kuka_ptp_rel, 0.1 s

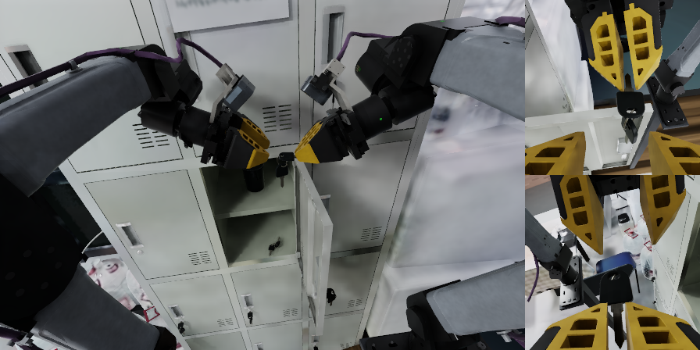R joints 8 70 79 -77 -63 -51, 193 -55 538, 4 91 -42, 96 -15 -23, 7. L joints -17 84 92 -81 64 69, 213 9 544, -14 -90 -42, -99 15 3, 37. Camera -140 22 727, 83 -2 -56, -9 -99 -10

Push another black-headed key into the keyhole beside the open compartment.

R: GRIP(0.0)
L: PTP_REL {A1 0.05, A2 0.16, A3 0.25, A4 -0.33, A5 0.05, A6 0.31}
L: GRIP(37.8)
